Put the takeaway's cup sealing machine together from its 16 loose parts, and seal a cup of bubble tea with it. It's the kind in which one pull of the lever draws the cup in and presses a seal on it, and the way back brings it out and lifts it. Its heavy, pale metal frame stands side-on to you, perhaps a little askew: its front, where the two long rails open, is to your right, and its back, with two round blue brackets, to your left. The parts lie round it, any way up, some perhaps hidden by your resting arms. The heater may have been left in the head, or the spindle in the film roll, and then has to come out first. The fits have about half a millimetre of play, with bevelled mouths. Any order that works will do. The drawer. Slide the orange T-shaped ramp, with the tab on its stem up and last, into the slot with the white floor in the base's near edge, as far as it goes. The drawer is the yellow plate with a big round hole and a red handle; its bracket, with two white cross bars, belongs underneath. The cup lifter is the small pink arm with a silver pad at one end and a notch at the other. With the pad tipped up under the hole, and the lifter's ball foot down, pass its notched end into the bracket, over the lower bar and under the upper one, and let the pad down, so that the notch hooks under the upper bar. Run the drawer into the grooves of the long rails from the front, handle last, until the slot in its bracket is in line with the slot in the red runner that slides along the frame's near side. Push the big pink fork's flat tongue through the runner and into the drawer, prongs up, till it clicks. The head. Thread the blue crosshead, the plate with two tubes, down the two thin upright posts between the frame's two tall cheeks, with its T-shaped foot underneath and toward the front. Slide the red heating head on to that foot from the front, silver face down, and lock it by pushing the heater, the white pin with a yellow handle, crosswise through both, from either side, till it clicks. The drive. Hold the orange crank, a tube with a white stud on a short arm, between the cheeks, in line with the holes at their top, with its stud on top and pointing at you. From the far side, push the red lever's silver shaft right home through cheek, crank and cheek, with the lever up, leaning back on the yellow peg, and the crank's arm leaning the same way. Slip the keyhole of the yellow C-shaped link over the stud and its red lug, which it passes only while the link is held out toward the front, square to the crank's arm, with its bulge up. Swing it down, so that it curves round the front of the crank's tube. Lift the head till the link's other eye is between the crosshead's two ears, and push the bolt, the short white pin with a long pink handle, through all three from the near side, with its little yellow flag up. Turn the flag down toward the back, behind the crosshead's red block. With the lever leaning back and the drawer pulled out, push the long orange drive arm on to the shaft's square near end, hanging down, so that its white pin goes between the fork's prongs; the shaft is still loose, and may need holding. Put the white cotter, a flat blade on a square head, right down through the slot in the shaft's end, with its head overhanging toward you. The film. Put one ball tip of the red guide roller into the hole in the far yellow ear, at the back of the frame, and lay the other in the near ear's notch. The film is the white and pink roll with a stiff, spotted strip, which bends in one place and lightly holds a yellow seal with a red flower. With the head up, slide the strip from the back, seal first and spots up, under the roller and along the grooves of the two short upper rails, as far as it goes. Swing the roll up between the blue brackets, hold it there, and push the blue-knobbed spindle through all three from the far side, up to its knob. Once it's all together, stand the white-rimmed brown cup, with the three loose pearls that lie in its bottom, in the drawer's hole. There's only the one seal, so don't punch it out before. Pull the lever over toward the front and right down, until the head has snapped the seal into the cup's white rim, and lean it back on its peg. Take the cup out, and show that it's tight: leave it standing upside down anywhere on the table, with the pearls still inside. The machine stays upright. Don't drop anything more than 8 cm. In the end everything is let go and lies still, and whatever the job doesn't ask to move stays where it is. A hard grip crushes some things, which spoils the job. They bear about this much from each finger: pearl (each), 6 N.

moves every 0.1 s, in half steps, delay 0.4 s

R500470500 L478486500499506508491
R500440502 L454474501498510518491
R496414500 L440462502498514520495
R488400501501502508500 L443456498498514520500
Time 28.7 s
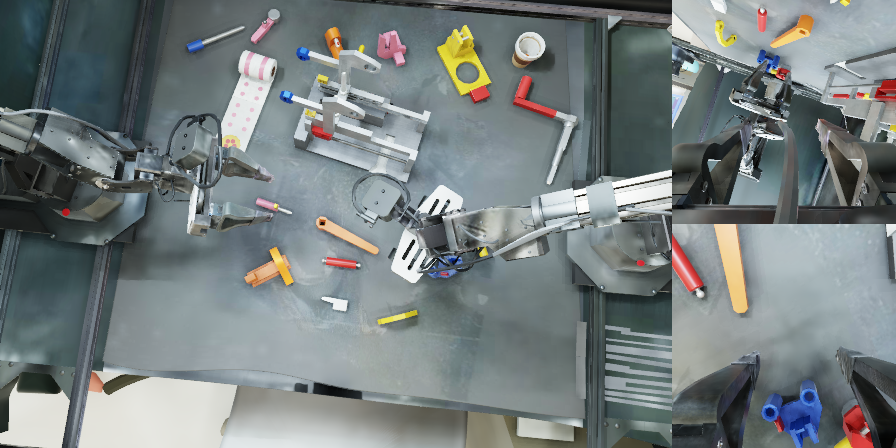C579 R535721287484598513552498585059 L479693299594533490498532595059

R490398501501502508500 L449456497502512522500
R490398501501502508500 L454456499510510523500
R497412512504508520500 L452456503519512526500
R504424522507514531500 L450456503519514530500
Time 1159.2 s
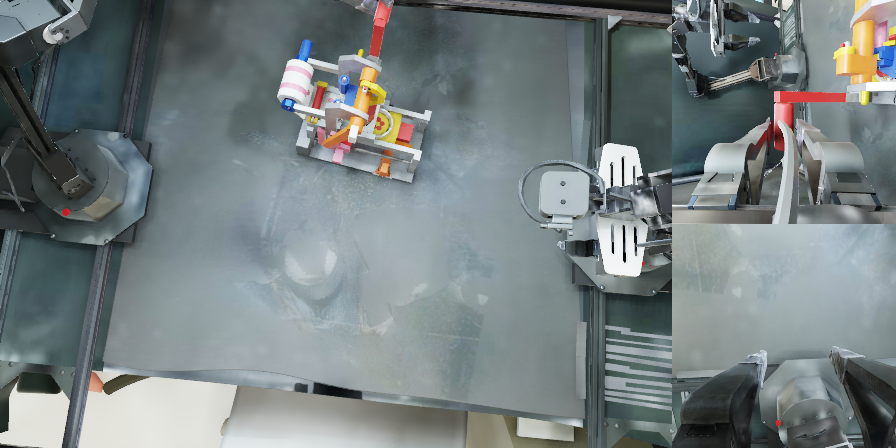C579 R579673284476597502508499600049 L519658356578537450462592508018

L481512508498500500490
L479512508498500498490
L479514510500498498490
L477516508500498498490
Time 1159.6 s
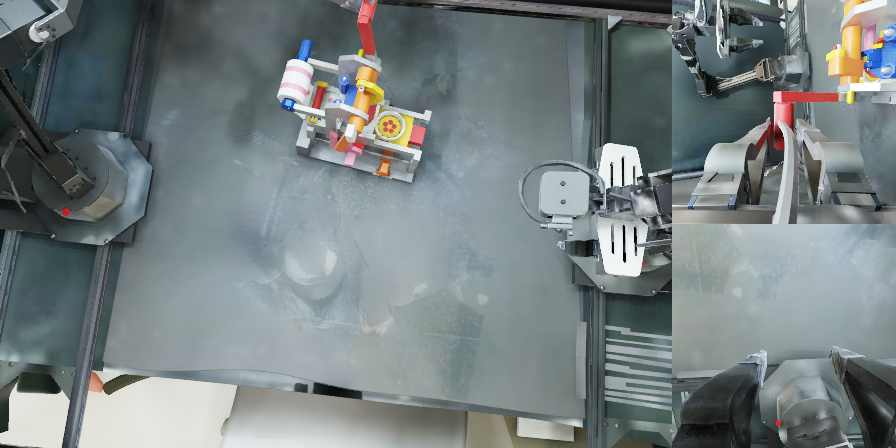C579 R579673284476597502508499600049 L514659357580534450465593507018

L481514508
L487512507
L492508505
L492508505
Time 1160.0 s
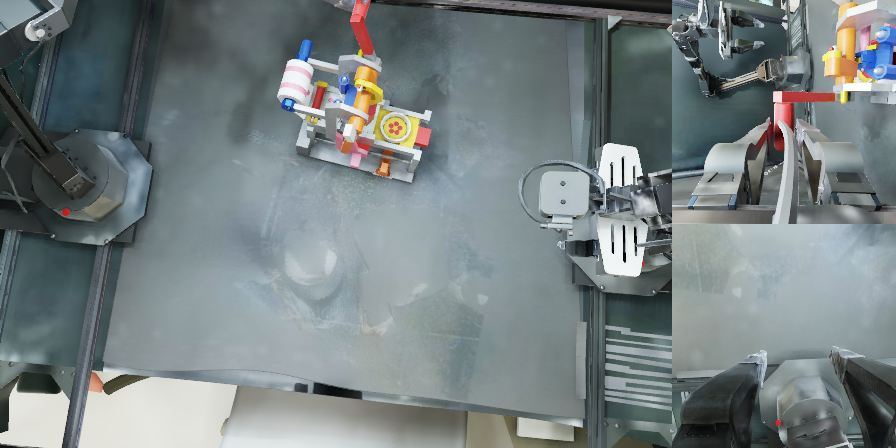C579 R579673284476597502508499600049 L512659357581531450468594507018

L492510505
L492510505
L492510505
L492508505
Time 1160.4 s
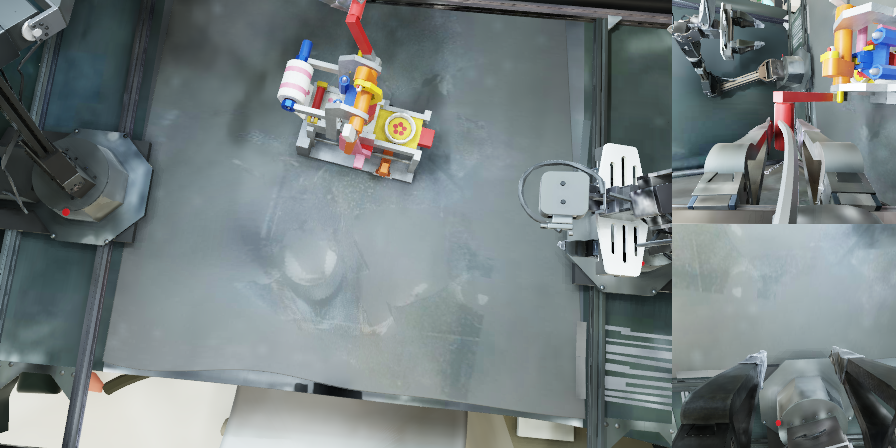C579 R579673284476597502508499600049 L511660358581530450468595506018

L492510505
L492510505
L492510503
L492508505
L492508503
L492508505
L492510503
L492508503
L494508503
L494508505
L496508504
L494508503
L494508503
L496508504
L496508504
L496508504
L496508504
L496508504
L496508504
L496506504
L496506504
L492508505
L490510503500500500490
L490510505
L494508503
L496508504
L498508502
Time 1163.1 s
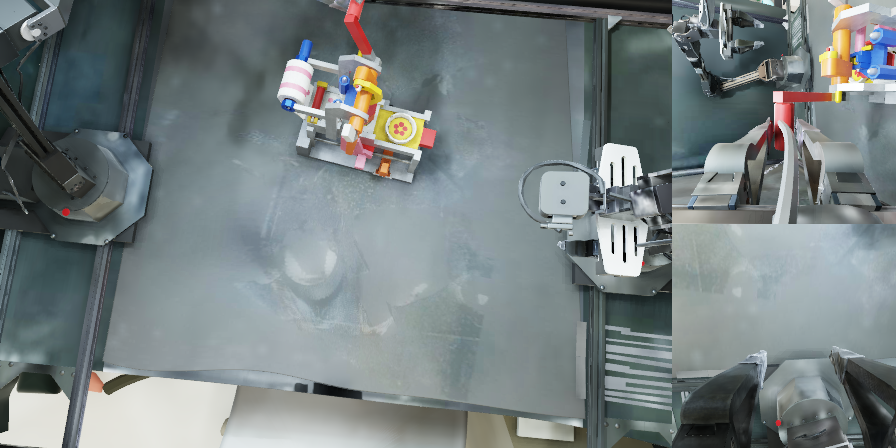C579 R579673284476597502508499600049 L511660358581530450468595506018

L496508502
L496508502
L496506502
L498508502
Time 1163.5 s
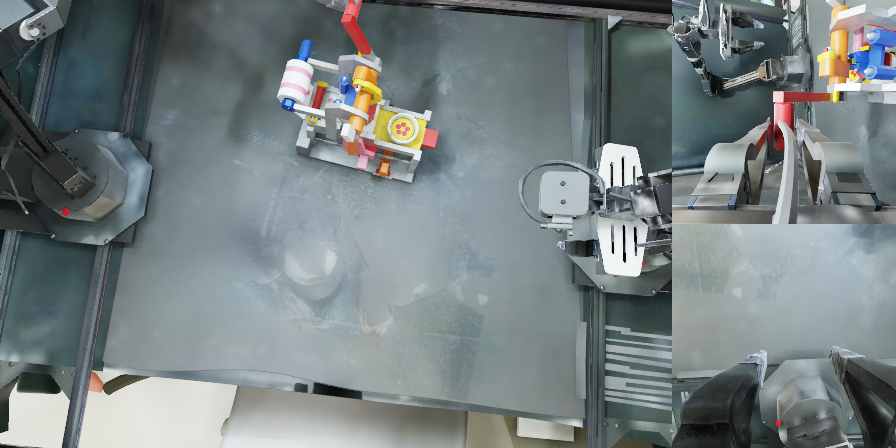C579 R579673284476597502508499600049 L510660358581530450469595506018

L498506502
L496506502
L498506502
L498506502
L498508502
L498506502
L496506502
L496506502
L498506502
L498506502
L498506502
L498506502
L496506502
L496506502
L498506502
L498504502
L498506502
L498506502
L498506500
L498504502
L500504502
L500504502
L500504502500500500521
L500504500498500500521
L500504502498500500516
hold
L504502496
L504502496
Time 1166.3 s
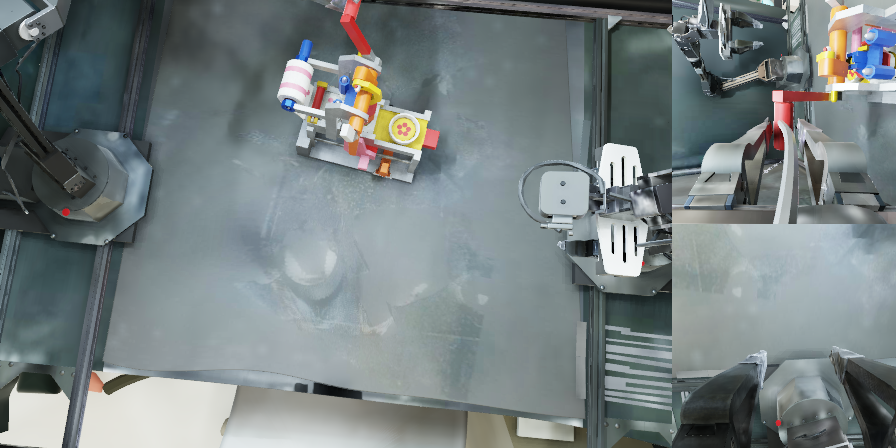C579 R579673284476597502508499600049 L510661359581530450468595506035

L504500496
L504500496
L504502496
L504500496
L504502496
L504500496
L504502496
L504502496
L504500496
L504500496
L504500496
L504500496
L504502496
L504500496
L504500496
L504500496
L504502496
L504500496
L504500496
L504500496
L504502496
L504500496
L504500498
L504502496
L504502496
L504500496
R491506511494514497500 L492494503
R480512522487530495500 L481492510
R473514535483540496509 L471488515
R469514535483544496509 L468484517
R467512535484544498505 L460486498510506501500
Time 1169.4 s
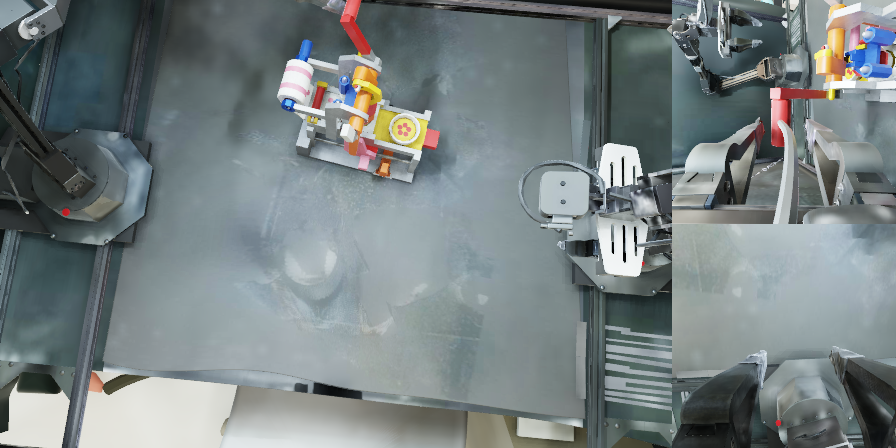C579 R579673284477597501508500600049 L509661359581530450468595506037

R467514533483542496500 L451486477518512502500
R467512535482542498500 L447492451529520505511
R467512535482542498500 L444500439533524507511
R478506524488528499500 L463498453524518504506
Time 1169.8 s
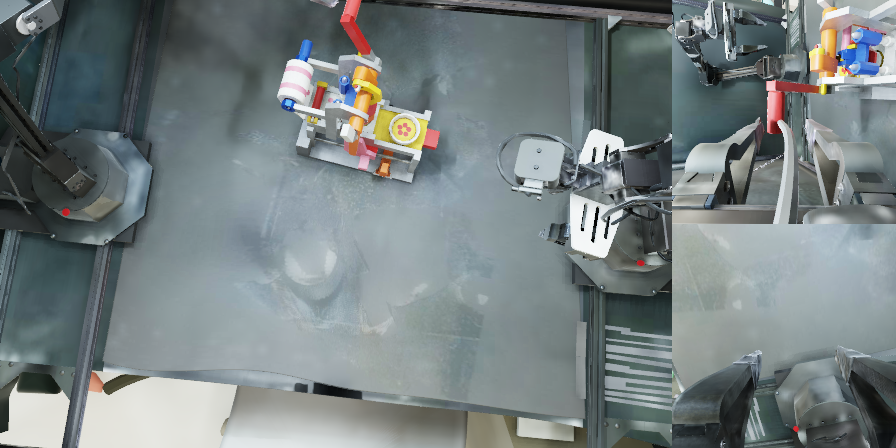C579 R575677290481598497533509594057 L503661362581532450467594506037

R478506524490528499500 L463500451524518504500
R475506527488534497500 L456506440529524507500
R481504526490528499500 L469502449522520504500
R479506526490528499500 L465504447523520506500
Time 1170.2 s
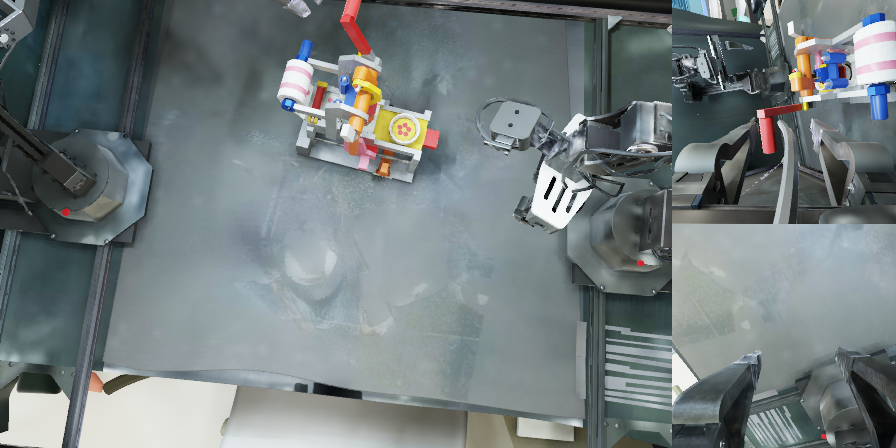C579 R570680295483598492553516583057 L494661356574543448465590525047

R475506529488532499500 L456508442529522507500
R478504524492526501500 L467504451522518504500
R479504526490528499500 L465504449524520504500
R475506529488534499500 L456510444527522507500
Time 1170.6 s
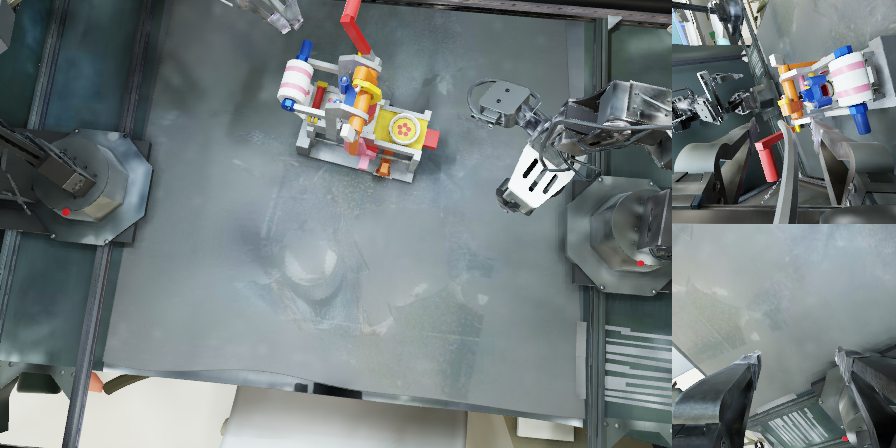C579 R567682298484598488566519572057 L488662349567553448465584540047

R481502526490526499500 L469504453521518506500
R479504528490528499500 L467508451523518506500
R473506531488534499500 L456512446529522507500
R481504526492526499500 L467508455523518506500
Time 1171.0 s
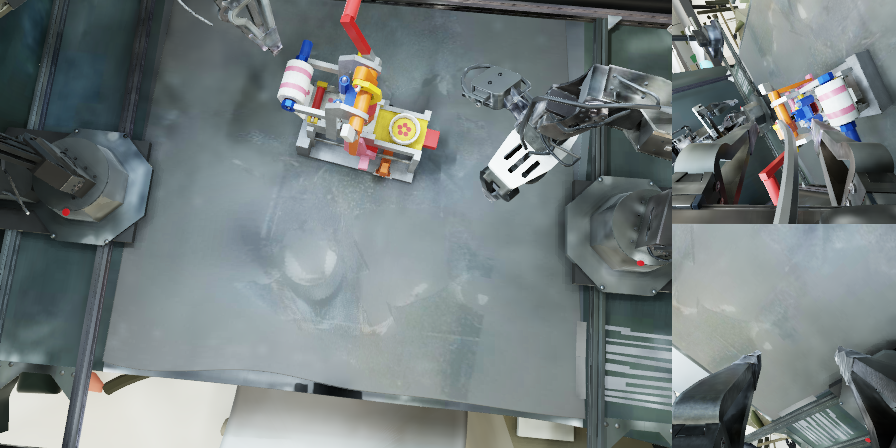C579 R563684302484597484578522558057 L480663341559563450467575557047

R481504528490528499500 L465510453523520506500
R475506531488534499500 L457514448527522507500
R483502526492526501500 L470510459521518506500
R479502528490528501500 L467512455523520506500
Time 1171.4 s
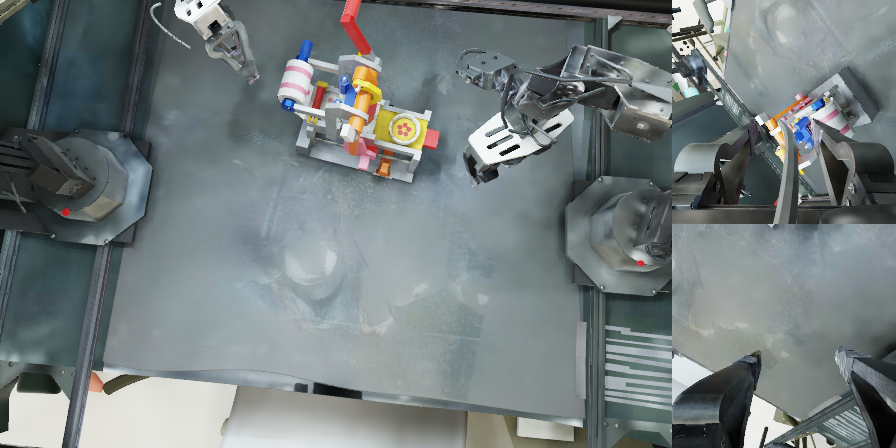C579 R559686306484597480587523543057 L473664333552573454471565571047

R475506531488534499500 L459516450527520509500
R481502526492526499500 L470510459521516506500
R481502528490526499500 L465510455523518508500
R475504531488532499500 L457516454527520509500
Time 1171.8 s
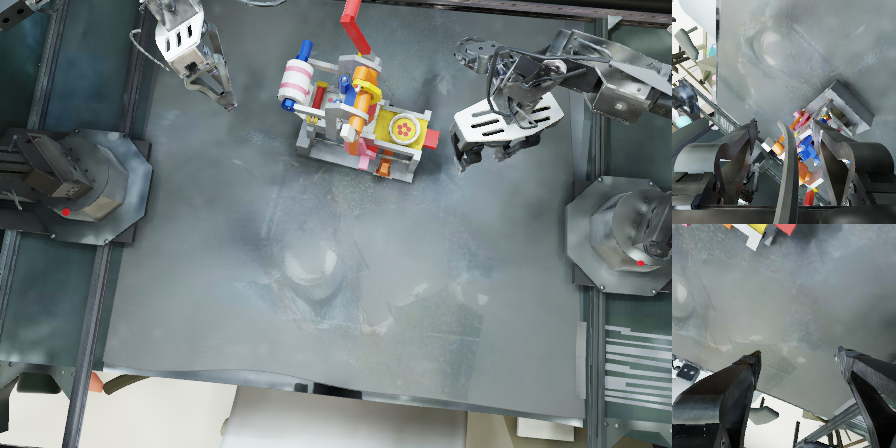C579 R555688309483596477593524527057 L467666326545580460477553581047

R483502528492526501500 L470512459521518508500
R481502528490528501500 L468514457523518508500
R475502533488534499500 L459516456527518509500
R481500528492526499500 L470512463521518506500
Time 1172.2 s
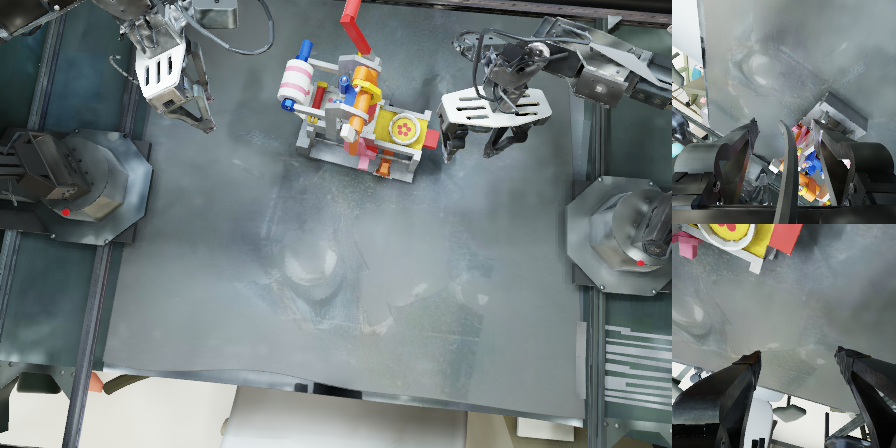C579 R551690313481594473597522508057 L459667318537588470484538591047

R481500530492528499500 L468514459523520508500
R475502531490534499500 L458518458529518511500
R483500528492526501500 L470512461523518508500
R481500530492526501500 L468514461525520510500
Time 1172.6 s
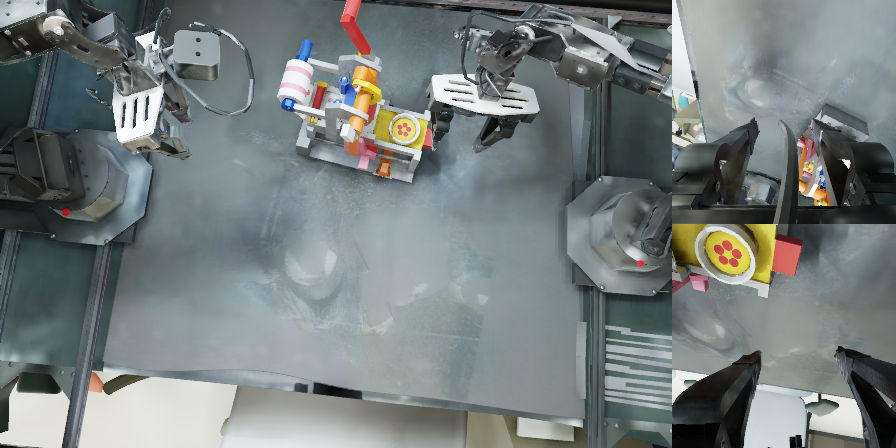C579 R548692318479593470598519491058 L452668310531592478495525597047

R477500532490532499500 L462516462529516511500
R483498528492526501500 L470514463523518510500
R483500532490528501500 L486510481515512505500
R477502534488536499500 L500508502506500503500
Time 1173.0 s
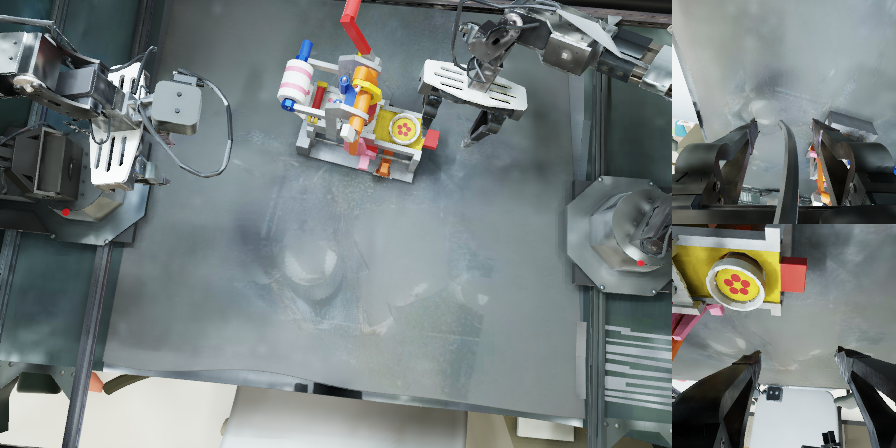C579 R544694321476592468595516474058 L446669304526596489501511599047

R483496528492526501500 L504508502
R483496528494524501500 L506506499
R481496528494526501500 L504508500
R483498530492526501500 L506506499
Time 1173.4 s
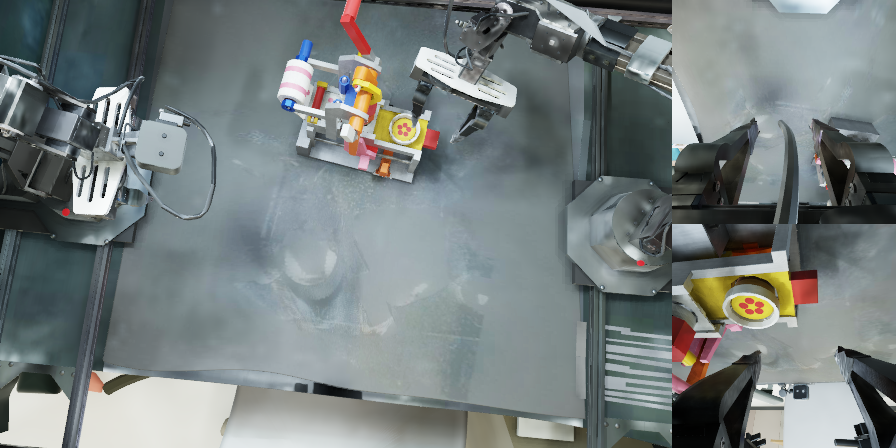C579 R540696325472590466589511456058 L442670300523597496509502600047

R490492523494518503500 L506506499
R492490519496516502500 L506506499
R492490517496516500500 L504506498
R490492519496516500500 L506506499
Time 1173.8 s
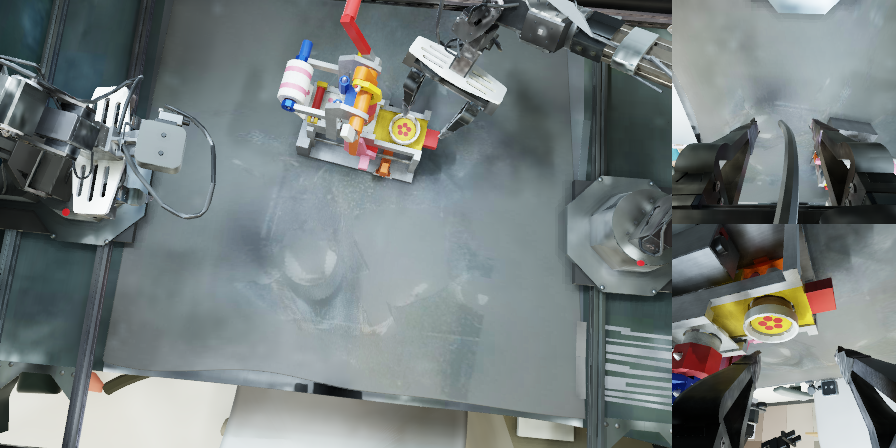C579 R537698329469588465582506444058 L441670300523597496509502600047

R490490521498514502500 L504504500
R492492519498514502500 L504504500
R492490519496514502500 L504504500
R496488517498512502500 L504506500
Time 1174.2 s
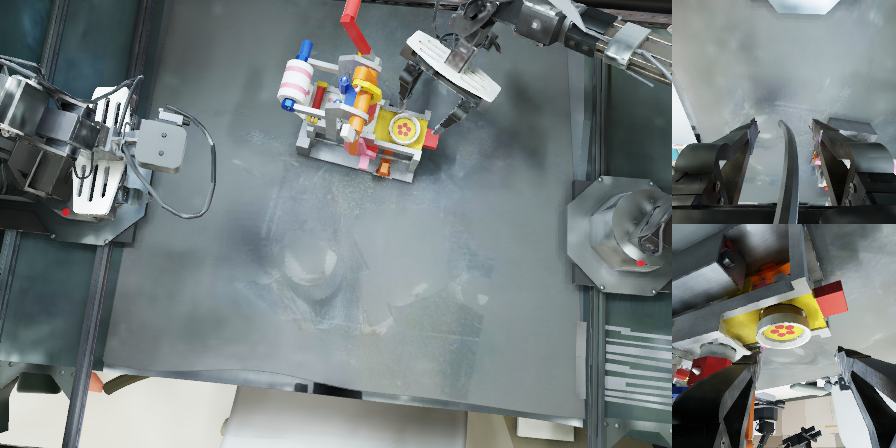C579 R535699331468588464578503437058 L442670300523597496508502600047

R497488512500508502500 L504504500
R499486510502504504500 L504504500
R499484508 L504504500
R501484508 L504504500
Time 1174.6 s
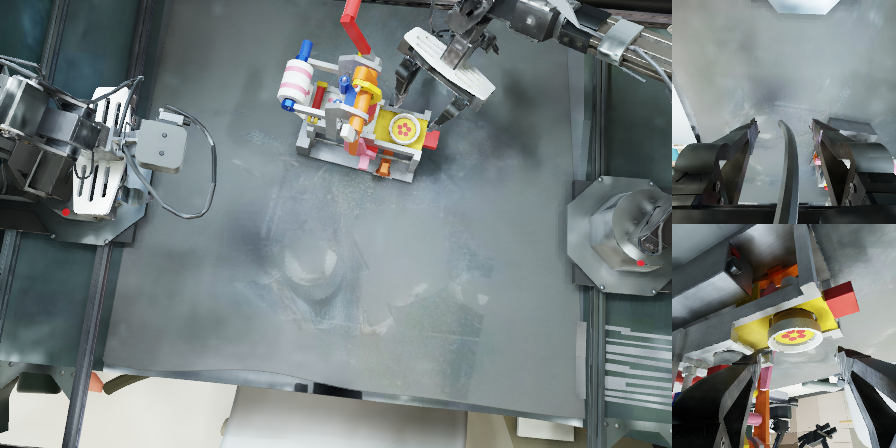C579 R534700333466587464573501432058 L442670300523597496508502600047

R501484508 L504504500
R501486508 L504504500
R501486508 L502504498
R501484510
R501486508
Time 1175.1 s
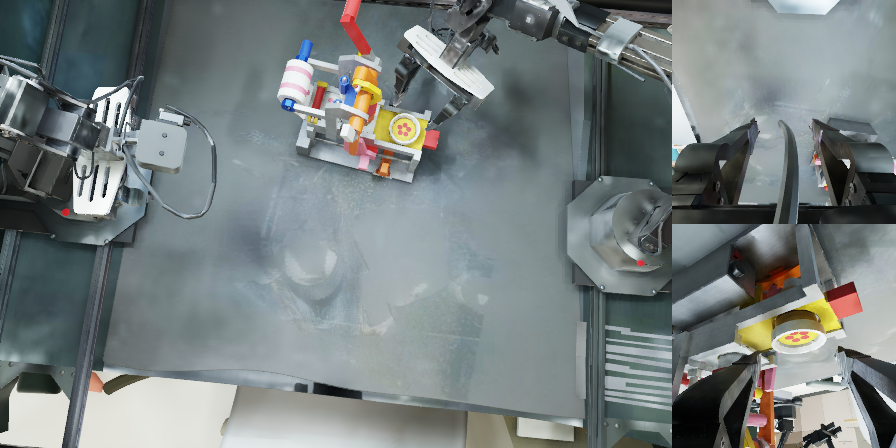C579 R534700333466587465573501431058 L442670300523597496508502600047

R501484508
R501484508
R501484508
R501484508
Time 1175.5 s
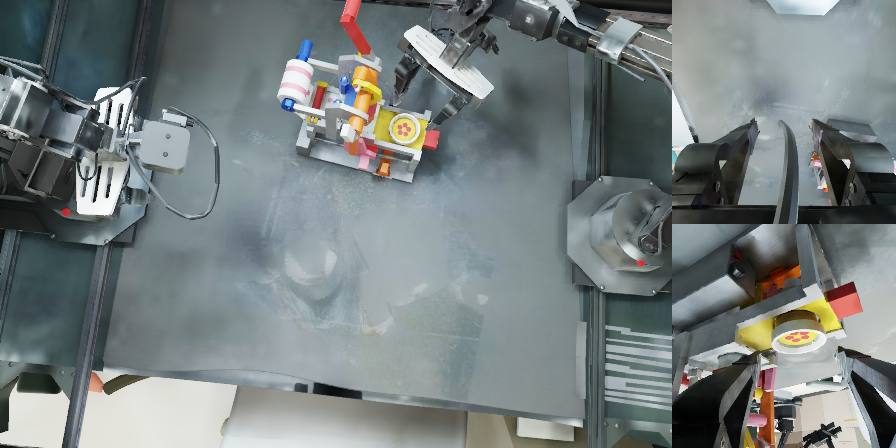C579 R534700333466587465573501431058 L442671300522598497508501600047

R501486508
R501486506
R501484508
R503486506
R501486506
R503486506
R503486506
R501484508
R501484508
R503486506
R501486506
R503486506
R500488502
R498492498500504504500
R500494498
R499496494
R501498490502504504500
R501496490
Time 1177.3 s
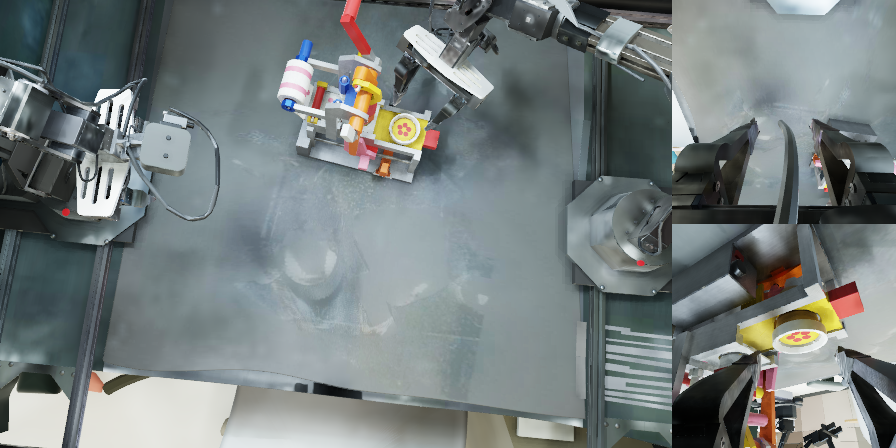C579 R533700333465587465572502431058 L442671300522598497508501600047

R499492486
R499492486
R499488486
R499484490
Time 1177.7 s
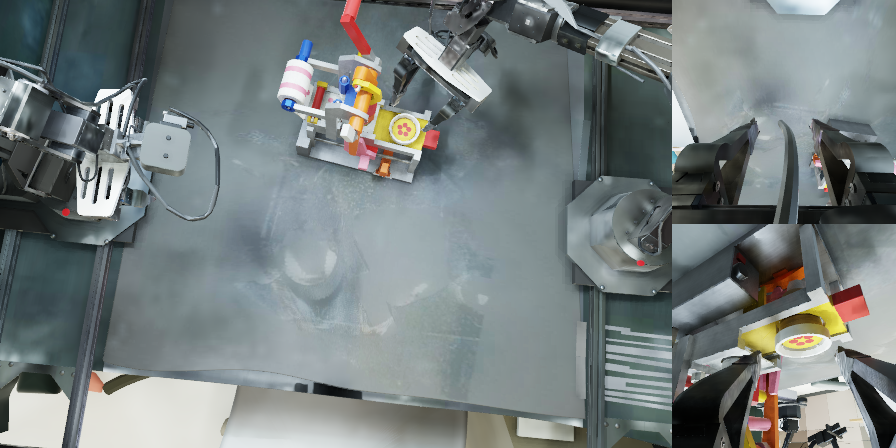C579 R533702333464587466571502429058 L442671300522598497508501600047

R501482494
R502482496
R502482496
R502482496
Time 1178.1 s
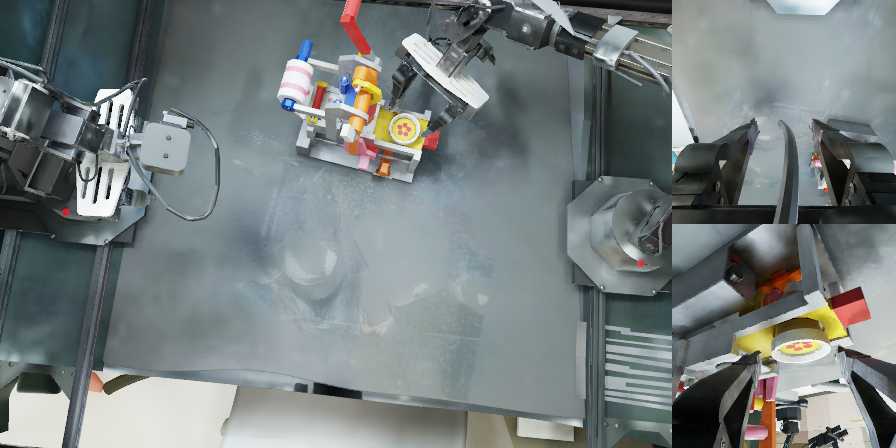C579 R532704331464587466571502429058 L442671300522598497508501600047

R502482496
R501480494
R502482496
R502482496
R502482496
R502480496
R500480496
R502486496
R502488496
R502488496
R502486496
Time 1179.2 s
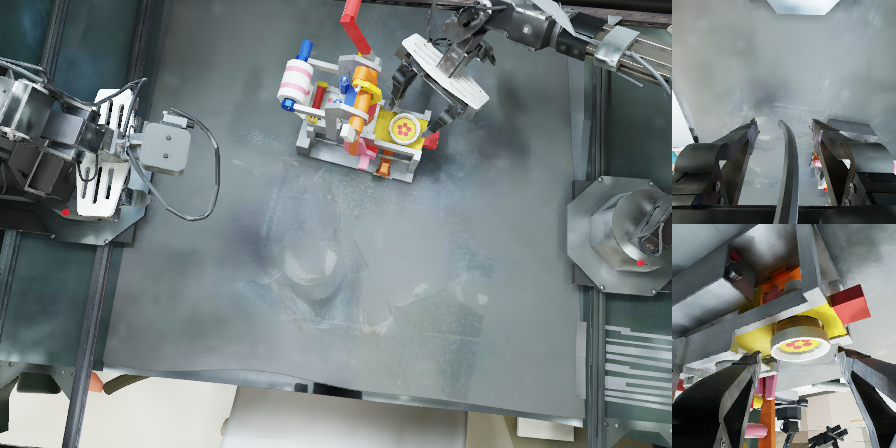C579 R532703331463587467570503429058 L442671300522598497508501600047

R502486496
R502488498
R502488496
R502488496
R502488496
R502488498
R502488498
R500488496
R502488496
R504484498
R504482500502502504500
R504482498
R504486500
R504486500
R502488500
R502488500
